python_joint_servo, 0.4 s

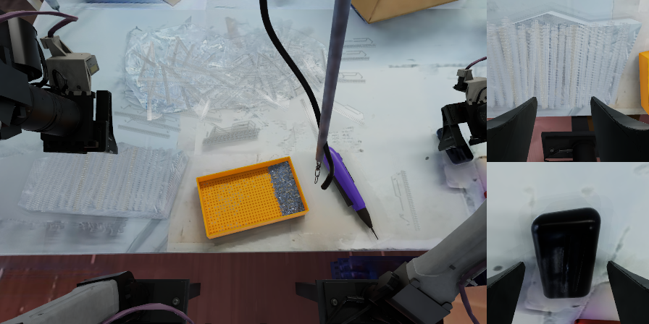R joints -38 135 112 -58 -10 -48, 370 -537 23, 22 4 -97, 19 -98 0, 86. L joints 11 78 76 -66 5 11, 270 295 194, 38 -1 -93, -1 -100 0, 55. Camera 49 23 622, 40 0 -92, 0 -100 0
right.servo_j([-0.671, 2.359, 1.948, -1.015, -0.170, -0.840])
right.gripper.move(0.086)
left.servo_j([0.189, 1.368, 1.327, -1.146, 0.079, 0.186])
left.gripper.move(0.055)

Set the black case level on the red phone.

right.servo_j([-0.673, 2.352, 1.941, -1.008, -0.176, -0.842])
right.gripper.move(0.046)
